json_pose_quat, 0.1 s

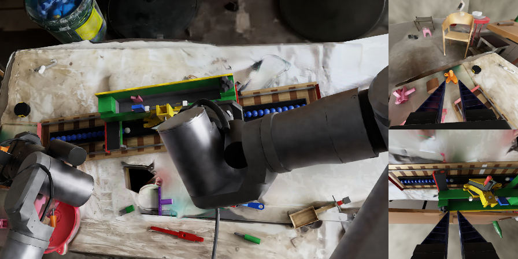R 386 -109 156, 50 5 -86, -12 99 -1, 21. L 306 376 92, 31 81 -50, 93 -36 0, 34. Camera 142 -205 855, 26 17 -95, 3 -99 -17
{"right": {"position": [0.386, -0.109, 0.156], "rotation": [0.260, -0.057, 0.964, 0.013], "gripper": 0.021}, "left": {"position": [0.306, 0.376, 0.092], "rotation": [0.284, -0.713, -0.489, -0.414], "gripper": 0.034}}

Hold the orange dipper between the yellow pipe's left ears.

{"right": {"rotation": [0.261, -0.057, 0.964, 0.012]}, "left": {"position": [0.304, 0.380, 0.078], "rotation": [0.285, -0.713, -0.495, -0.407]}}
